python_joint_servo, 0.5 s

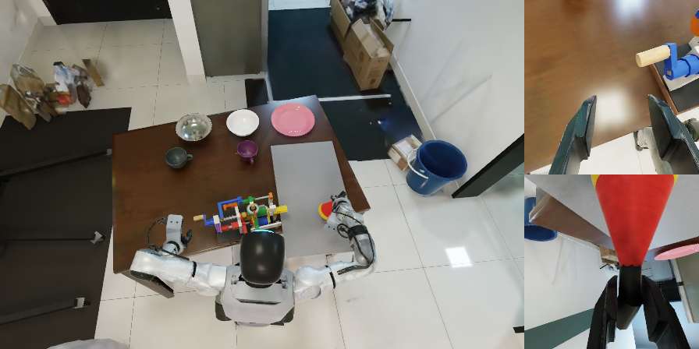R joints -73 -86 80 10 -54 -26 27, 372 -287 148, 68 -7 -73, 30 94 18, 23. L joints 2 120 -73 -35 -95 -43 2, 204 298 149, 78 -5 -62, -6 -100 0, 49. Camera -181 -16 1235, 51 3 -86, 7 -100 0
right.servo_j([-1.278, -1.497, 1.392, 0.171, -0.943, -0.462, 0.480])
right.gripper.move(0.023)
left.servo_j([0.037, 2.097, -1.266, -0.603, -1.650, -0.754, 0.032])
left.gripper.move(0.049)

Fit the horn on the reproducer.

right.servo_j([-1.321, -1.470, 1.290, 0.150, -0.211, -0.466, 0.727])
right.gripper.move(0.006)
left.gripper.move(0.050)
